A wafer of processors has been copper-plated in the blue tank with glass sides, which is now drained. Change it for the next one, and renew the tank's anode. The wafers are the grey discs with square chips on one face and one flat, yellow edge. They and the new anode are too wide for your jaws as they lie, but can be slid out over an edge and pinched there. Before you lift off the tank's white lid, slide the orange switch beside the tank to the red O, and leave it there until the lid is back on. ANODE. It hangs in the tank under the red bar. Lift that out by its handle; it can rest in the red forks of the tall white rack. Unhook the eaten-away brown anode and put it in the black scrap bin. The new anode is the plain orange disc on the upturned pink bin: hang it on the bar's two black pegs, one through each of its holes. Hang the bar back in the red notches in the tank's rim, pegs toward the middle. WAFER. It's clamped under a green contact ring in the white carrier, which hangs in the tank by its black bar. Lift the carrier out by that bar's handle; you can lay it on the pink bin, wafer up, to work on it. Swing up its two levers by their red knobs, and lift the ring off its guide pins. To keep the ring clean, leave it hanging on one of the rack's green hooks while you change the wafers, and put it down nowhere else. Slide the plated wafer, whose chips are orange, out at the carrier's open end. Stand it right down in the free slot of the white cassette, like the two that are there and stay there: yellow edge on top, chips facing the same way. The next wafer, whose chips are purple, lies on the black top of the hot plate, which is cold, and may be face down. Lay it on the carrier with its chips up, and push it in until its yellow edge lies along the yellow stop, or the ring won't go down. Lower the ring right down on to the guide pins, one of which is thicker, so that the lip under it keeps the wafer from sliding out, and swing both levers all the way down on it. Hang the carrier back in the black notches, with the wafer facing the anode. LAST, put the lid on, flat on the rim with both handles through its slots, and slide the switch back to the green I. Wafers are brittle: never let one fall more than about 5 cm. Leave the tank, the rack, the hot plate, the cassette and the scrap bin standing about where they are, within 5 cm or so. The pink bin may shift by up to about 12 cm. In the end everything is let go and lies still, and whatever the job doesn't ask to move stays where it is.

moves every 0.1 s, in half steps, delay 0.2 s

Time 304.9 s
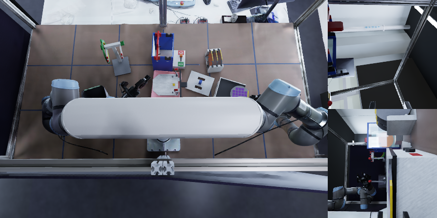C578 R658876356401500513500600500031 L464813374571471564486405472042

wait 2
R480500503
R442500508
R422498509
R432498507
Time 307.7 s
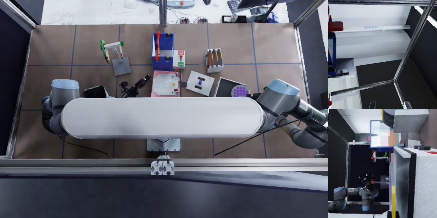C578 R648869357401500513500600500005 L464813374571471564486405472042

R500492502
R500496502
hold
hold
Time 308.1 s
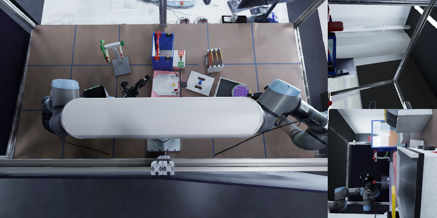C578 R648867357401500513500600500005 L464813374571471564486405472042

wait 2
R462480511508498506496
R385428532527494517496
R312372547545492530496
R327380541541492526496
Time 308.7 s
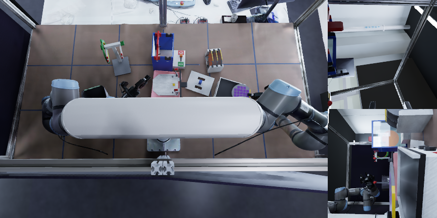C578 R647866358401499513499600501005 L464813374571471564486405472042

R335378534539494527496
R387414518527496519496
R428444511517498513496
R460468506510498508496
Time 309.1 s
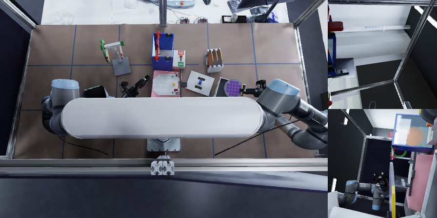C578 R627852363401487509488598517005 L464813374571471564486405472042

R480484501506498504496
R490494500
R494498500
R496498500
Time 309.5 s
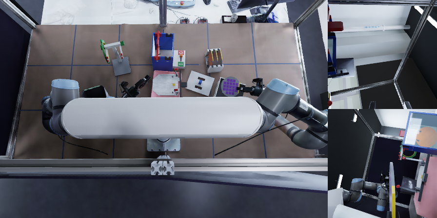C578 R621847364402482507484596522005 L464813374571471564486405472042

hold
hold
hold
R488500506
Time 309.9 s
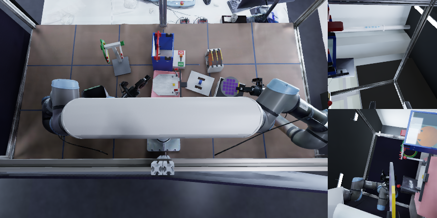C578 R620847364402482507484596523005 L464813374571471564486405472042

R453496522504504502496
R400490544508506506496
R336482564514510509496
R275470575519514513496
R308472559516512511496
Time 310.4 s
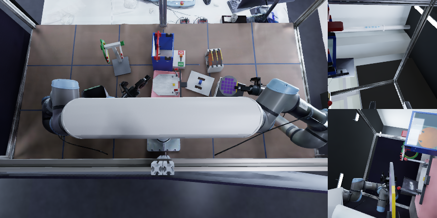C578 R615846367402481507483595525005 L464813374571471564486405472042

R274460557518514511496
R248446546520518511496
R295454534516514509496
R271438523518518509496
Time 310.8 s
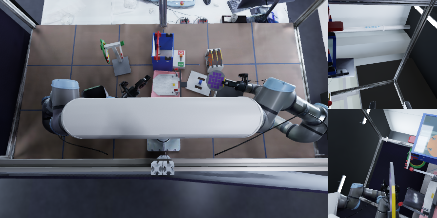C578 R590843375404475511480592533005 L464813374571471564486405472042

R264426509520520507496
R258412497520522507496
R312428493516518505496
R329426485514516503496
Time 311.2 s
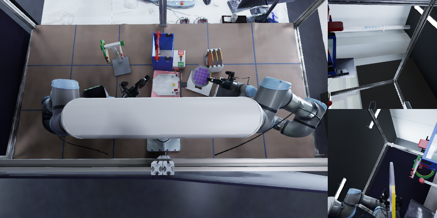C578 R562835378406470515479588542005 L464813374571471564486405472042

R359434481512514504496
R389446482510512502496
R423462487506508502496
R454478490504506500496
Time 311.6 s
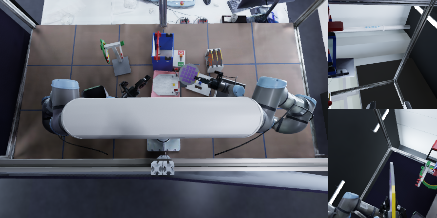C578 R540826377408467520480584550005 L464813374571471564486405472042

R476490495
R490496496
R496500498
hold
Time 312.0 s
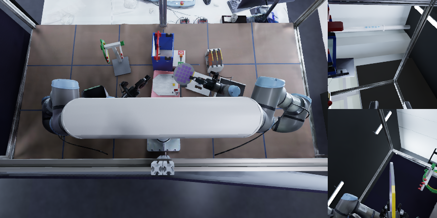C578 R533822376409466521481583552005 L464813374571471564486405472042

hold
hold
hold
hold
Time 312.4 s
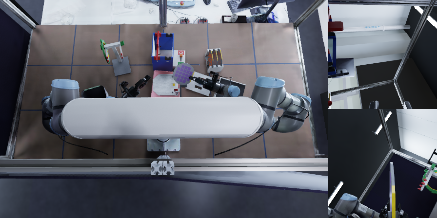C578 R532822376409466522482583552005 L464813374571471564486405472042

L518504499504500506500
L560514498513502518500
L620524497523504535500
L678530495536506551500
L714526496542508560500
L718516496544508562500
L684508495538508553500
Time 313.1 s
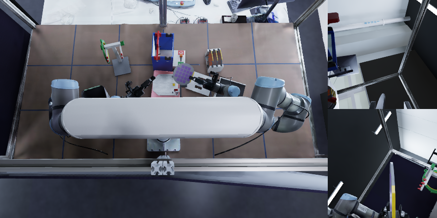C578 R533822376408466522482583552005 L476816374575474561497407465042

L628502497527506537500
L578498499517504521500
L540498500508502512500
L520498501504502506500
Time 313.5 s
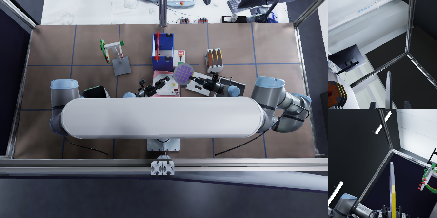C578 R533822376408466522481583552005 L499817373582483555515415450042

L508500502
hold
hold
hold
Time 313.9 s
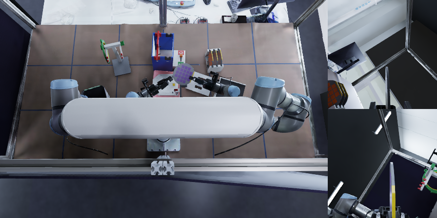C578 R533822376408466522482583552005 L502817373583484553518417448042

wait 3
L514498507
L543494524
L557490534
L551492530
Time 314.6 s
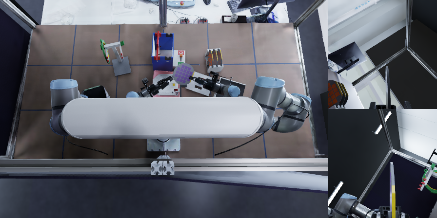C578 R533822376408466522482583552005 L503817373583484553518417447042

L537492523
L523496513
L512498506
L506498502
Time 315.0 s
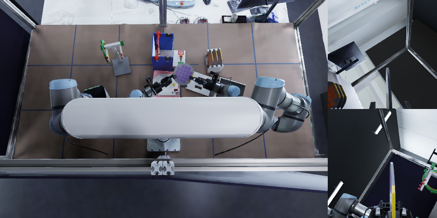C578 R533822376408466522482583552005 L509816377583484553518417448042

hold
hold
L500500500500498498460
L500500500500498498460
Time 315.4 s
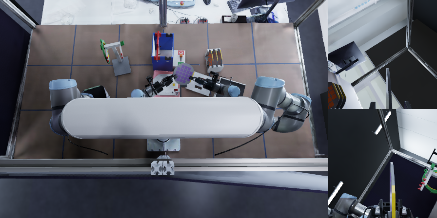C578 R533822376408466522482583552005 L510816377583484553518417448042

L500500500500498498460
hold
L500502498500500500468
L500502498500500500482
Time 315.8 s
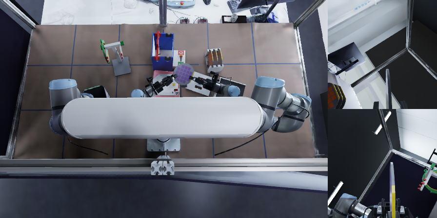C578 R533822376408466522482583552005 L510816378583484554518417448025

L500502500500502500495
L500502500500502502495
R500500500500500500538 L500502500500502502495
R500498500500500500538
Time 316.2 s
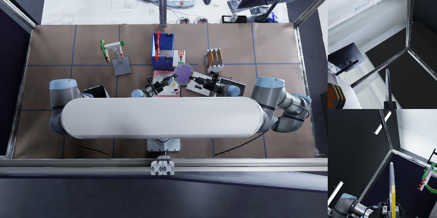C578 R533822376408466522482583552005 L510816378583484554518417448005

R500498500500500500538
R500498498500500500538
R500498498500500500525
R500500500500500500510 L498498502
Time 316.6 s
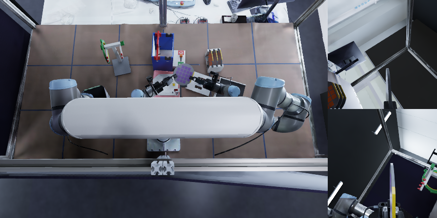C578 R533822376408466522482583552025 L510817377583484553518417448005

L498496502
L498496502
hold
hold
hold
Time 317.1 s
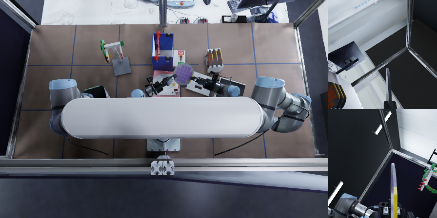C578 R533822376409466522482583552042 L510816377583484553518417448005

hold
R516508495
R548520488
R563524486
R555522486
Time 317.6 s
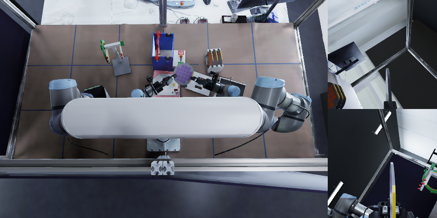C578 R533823376408466522482583552042 L510816378583484553518417448005

R540514490
R524508493
R512504496
R506502498
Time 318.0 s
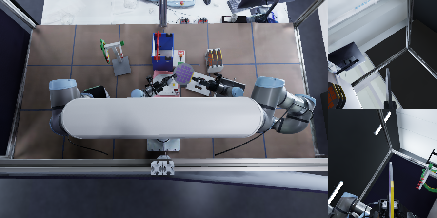C578 R540825374408466522482583552042 L510816378583484553518417448005

hold
hold
hold
hold
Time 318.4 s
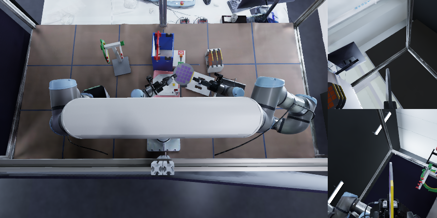C578 R541825374408466522482583552042 L510816378583484553518417448005

hold
R490512490494502500500
R471548463476506501500
R447596422454510500500
R433638382436516496500
R434656356430518493500
R449640364438516490500
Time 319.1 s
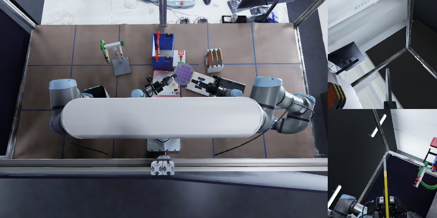C578 R538831370409468527483587545042 L510816378583484553518417448005

R466602397456510492500
R481562433474506493500
R491532464486504497500
R495514482494502498500
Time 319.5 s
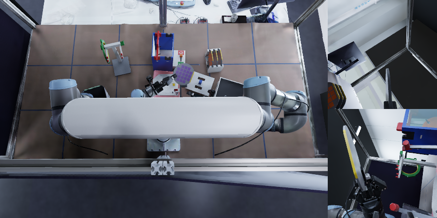C578 R531847355410479539488597523042 L510816378583484553518417448005

R498506492
hold
hold
hold
